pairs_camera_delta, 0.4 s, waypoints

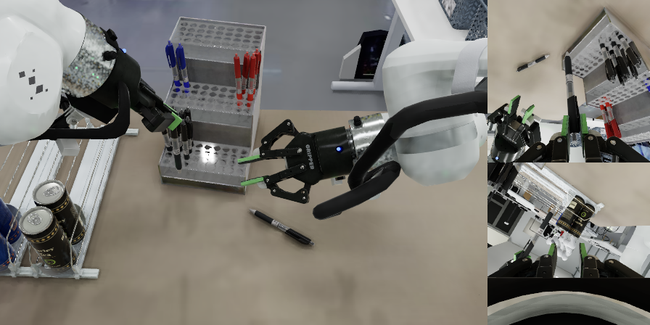R 7 16 677, -95 21 23, 18 97 -15, 29. L -112 -69 655, 46 31 83, -52 -66 54, 15. Camera 719, 2 -65 -76

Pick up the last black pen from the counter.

R: position x=+22 y=+21 z=+36 rotation rx=+35.6 ry=+5.1 rz=-31.9 grip=-1 | L: position x=-42 y=-21 z=+77 rotation rx=+0.4 ry=+0.2 rz=-0.3 grip=-15
